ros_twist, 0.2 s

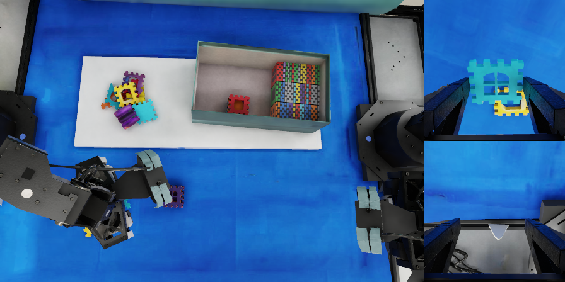R -162 -345 125, 0 -2 -100, 100 -1 0, 58. L -140 168 72, 0 -1 -100, -92 -40 1, 47. Camera -130 10 655, 20 -5 -98, 1 -100 6

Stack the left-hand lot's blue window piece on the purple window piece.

right_twist: {linear: {x: 0.000, y: 0.000, z: 0.000}, angular: {x: 0.00, y: 0.00, z: 0.00}}
right_gripper: {position: 0.058}
left_twist: {linear: {x: 0.011, y: -0.214, z: 0.009}, angular: {x: -0.06, y: 0.00, z: -0.90}}
left_gripper: {position: 0.040}
